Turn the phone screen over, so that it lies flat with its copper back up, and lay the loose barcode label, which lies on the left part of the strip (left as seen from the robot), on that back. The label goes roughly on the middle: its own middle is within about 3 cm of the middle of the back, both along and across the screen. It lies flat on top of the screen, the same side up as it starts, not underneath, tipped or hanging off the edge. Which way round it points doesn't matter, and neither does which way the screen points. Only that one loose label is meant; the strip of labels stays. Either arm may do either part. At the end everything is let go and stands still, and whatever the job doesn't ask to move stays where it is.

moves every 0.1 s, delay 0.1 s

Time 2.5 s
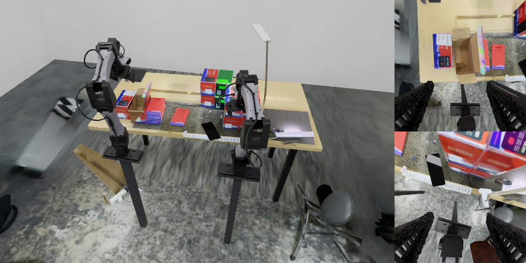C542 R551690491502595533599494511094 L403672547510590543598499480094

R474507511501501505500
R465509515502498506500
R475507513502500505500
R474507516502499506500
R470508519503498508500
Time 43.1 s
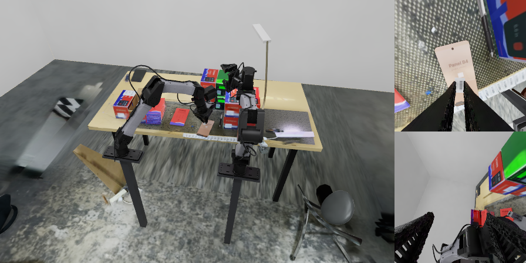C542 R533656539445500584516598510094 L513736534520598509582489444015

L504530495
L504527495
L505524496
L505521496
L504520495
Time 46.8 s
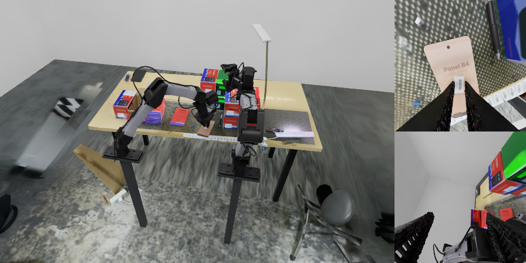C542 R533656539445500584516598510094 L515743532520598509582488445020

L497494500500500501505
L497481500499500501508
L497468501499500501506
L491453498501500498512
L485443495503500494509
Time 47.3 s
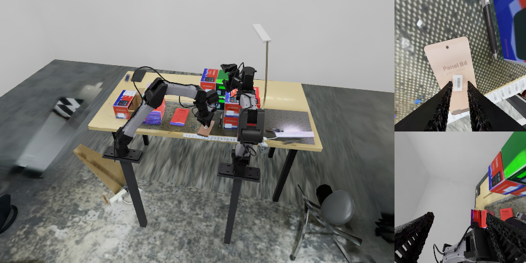C542 R533656539445500584516598510094 L516741533520598509582488445031

L473438489504500492531
L470426488506500488527
L472423489508500485540
L474428490508500483530
L484448495507500486518
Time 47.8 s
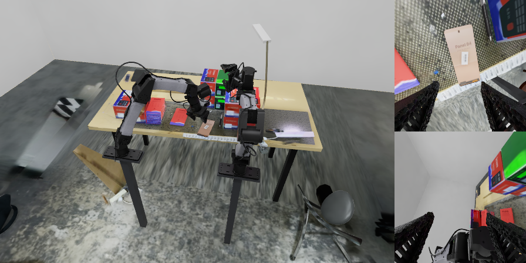C542 R533656539445500584516598510094 L504726527523597510582486444083

L495463500505500489500
L503474504504500491500
L503479504504500493500
L502480503503500493500
L502479503503500493500
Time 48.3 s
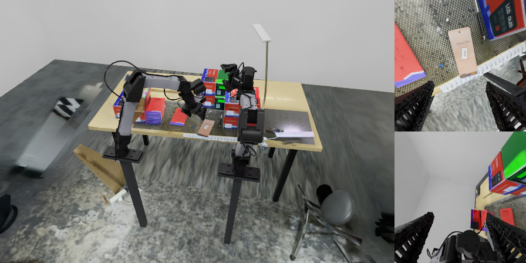C542 R533656539445500584516598510094 L501720525528595513581483444093

L502478503503500494500
L502478504503500494500
L502477504503500493500
L502477503503500493500
L502477504503500493500
L502478504503500493500
L502477503503500493500
L502477504503500493500
L502478503503500494500
L502478503503500494500
L502478503503500494500
L502478503503500494500
L502478503503500494500
L502478503503500494500
L502480503503500494500
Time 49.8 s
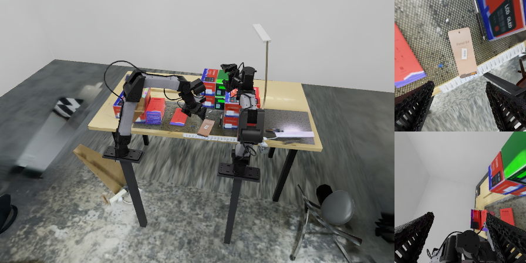C542 R533656539445500584516598510094 L501719525529595513581483444093

L502486503502500496500
L502494503
L501500502
L501501502
L501501501
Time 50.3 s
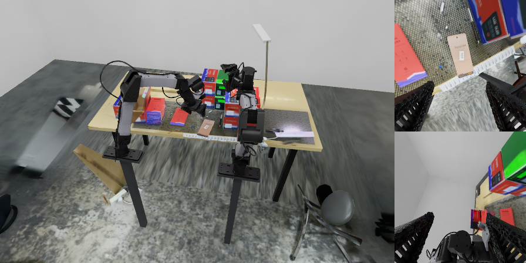C542 R533656539445500584516598510094 L501715526533593515580480444093

L501501501
L501501501
L501501502
L501501502
L501501502
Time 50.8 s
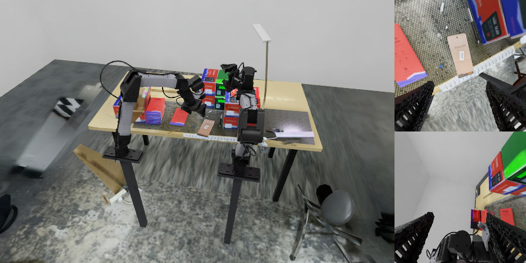C542 R533656539445500584516598510094 L501715526533593515580480444093

L502501501
L502501501
L502501501
L502501501
L501501501
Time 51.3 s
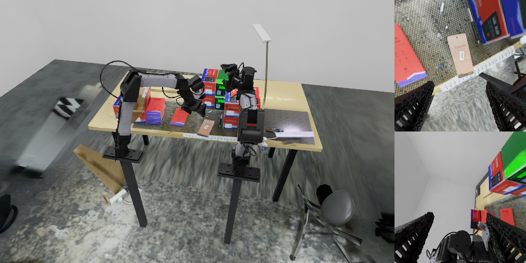C542 R533656539445500584516598510094 L501715526533593515580480444093

done
